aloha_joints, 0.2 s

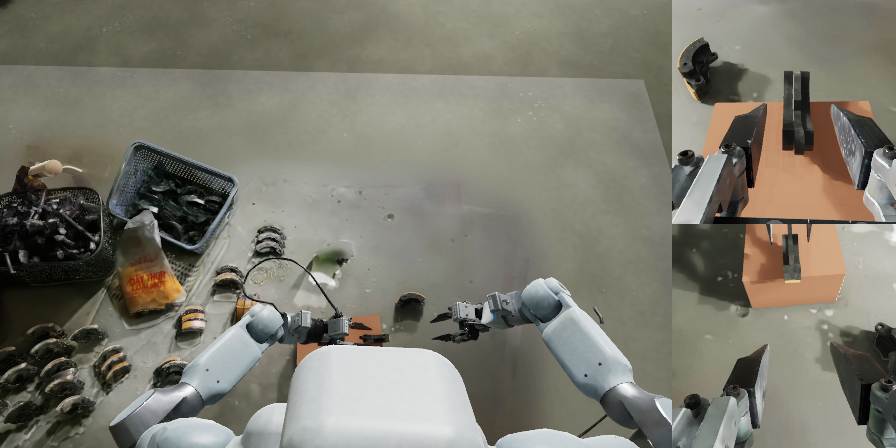R joints -43 36 -17 77 12 11 -63, 357 -200 148, -4 70 -72, 100 6 0, 42. L joints 51 -60 17 -70 -9 -12 47, 345 -35 99, 6 -88 -48, -100 -7 0, 42. Camera -1 30 1442, 45 2 -89, 3 -100 -1
[0.882, -1.048, 0.305, -1.219, -0.163, -0.212, 0.816, 0.41, -0.748, 0.630, -0.303, 1.350, 0.216, 0.192, -1.091, 0.41]

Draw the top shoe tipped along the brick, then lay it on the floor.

[0.862, -1.108, 0.324, -1.157, -0.140, -0.222, 0.799, 0.42, -0.748, 0.630, -0.303, 1.350, 0.216, 0.192, -1.091, 0.41]
